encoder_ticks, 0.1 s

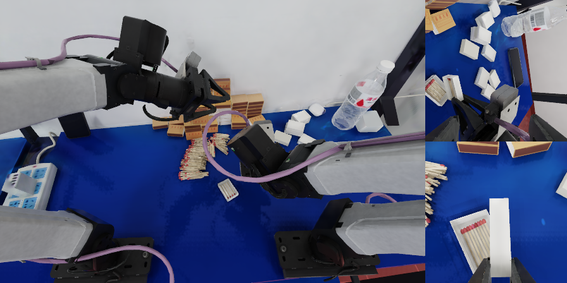R joints 47 68 15 -5 32 35, 224 -120 50, 70 -3 -72, 2 -100 7, 12. L joints -26 76 49 -15 40 -42, 268 -19 208, 23 -83 -51, -16 -55 82, 47. Camera -84 -5 540, 60 0 -80, -3 -100 -2
2583,2820,2224,1986,2410,2444,12,1757,2908,2602,1872,2507,1575,47

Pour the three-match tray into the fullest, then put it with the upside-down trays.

2582,2820,2232,1996,2414,2435,11,1757,2908,2602,1872,2507,1575,48
